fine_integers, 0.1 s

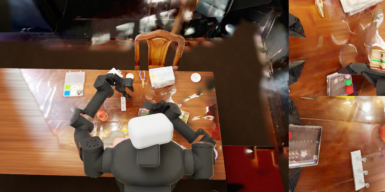R 342 31 21, 3 57 -82, 100 -6 0, 81. L 478 121 87, -12 -49 -87, -97 22 0, 44. Camera -5 8 1345, 35 1 -94, 2 -100 -1
34231,3103,2145,-19386,-18277,-6034,8131,47774,12099,8678,16802,-21083,4437,4387

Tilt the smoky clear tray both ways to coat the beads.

34326,3341,1859,-19547,-18449,-5814,3981,47762,12111,8656,16824,-21080,4428,4460
